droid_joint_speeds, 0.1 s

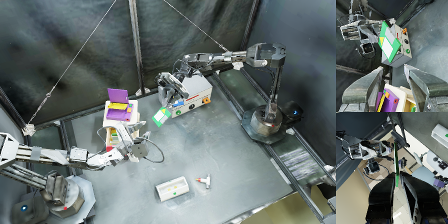R joints -40 10 10 -103 -74 -163, 115 -4 269, -60 74 -30, -27 -54 -79, 4. L joints -17 -26 52 97 44 -57, 54 104 258, 46 -86 -24, -60 -9 -80, 33. Camera -480 242 1075, 56 -24 -80, -39 -92 0

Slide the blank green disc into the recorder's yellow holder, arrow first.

[0.00, 0.18, -0.18, -0.04, -0.15, 0.00, 1.00, -0.02, 0.00, -0.01, -0.03, 0.03, 0.02, 0.45]
